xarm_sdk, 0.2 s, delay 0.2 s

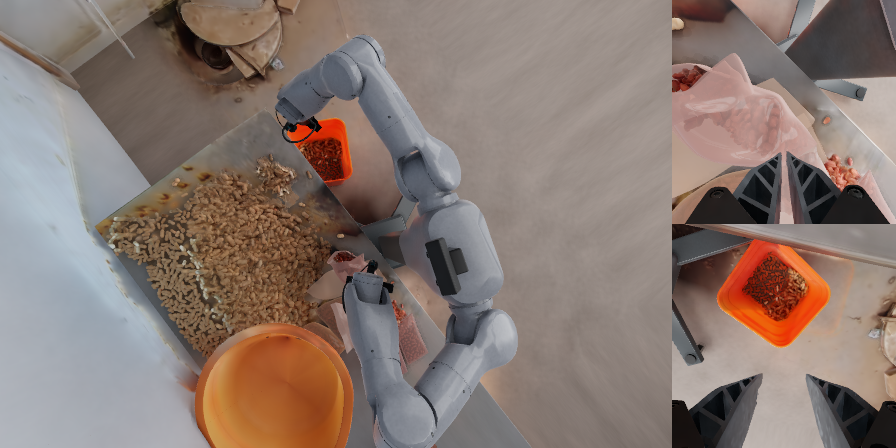R 215 -560 35, -12 -14 -98, 50 -86 6, 32. L 186 55 145, -13 4 -99, -88 46 14, 3. Camera 248 -114 1255, -1 -4 -100, -95 30 0
right.set_servo_cartesian([215.1, -560.1, 34.8, 176.6, 10.2, 29.6])
right.set_gripper_position(332)
left.set_servo_cartesian([185.8, 54.6, 144.6, 172.1, -1.3, -117.4])
left.set_gripper_position(35)

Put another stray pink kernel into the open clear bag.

right.set_servo_cartesian([215.1, -560.2, 34.9, 176.5, 10.2, 29.5])
right.set_gripper_position(344)
left.set_servo_cartesian([153.4, 75.0, 116.6, 172.0, -5.6, -137.4])
left.set_gripper_position(112)
